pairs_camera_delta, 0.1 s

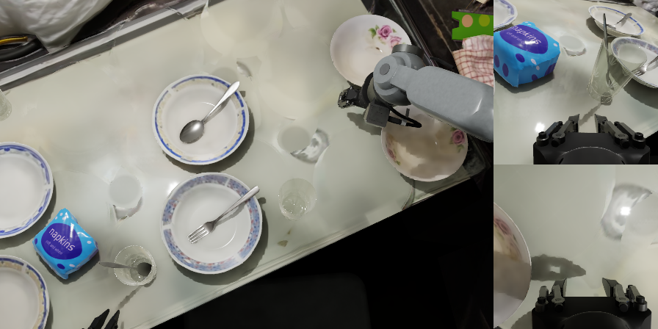R 253 -130 1300, -8 9 99, -96 -27 -5, 57. L -287 318 1166, 28 -54 79, 95 1 -32, 25. Camera 1249, 0 -29 -96

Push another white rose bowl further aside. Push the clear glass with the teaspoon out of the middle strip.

R: position x=+11 y=-15 z=+8 rotation rx=+0.5 ry=+0.2 rz=-0.3 grip=-1 | L: position x=+48 y=+2 z=+7 rotation rx=-2.7 ry=-1.6 rz=-10.7 grip=-1
